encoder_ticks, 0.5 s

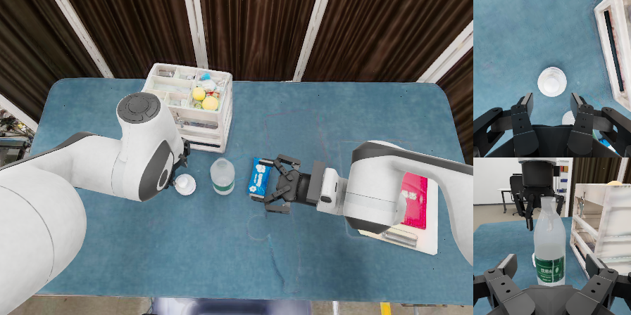R joints -56 32 55 -141 82 127 155, 464 -36 161, 19 96 -19, 98 -19 0, 85. L joints -20 5 11 -142 -2 146 -120, 471 176 132, 0 0 -100, 92 -39 0, 48. Camera 237 -5 864, 37 3 -93, 9 -100 0
1412,2418,2671,442,2986,3487,3816,85,1815,2102,2177,436,2031,3710,683,48

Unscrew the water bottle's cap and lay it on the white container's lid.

done
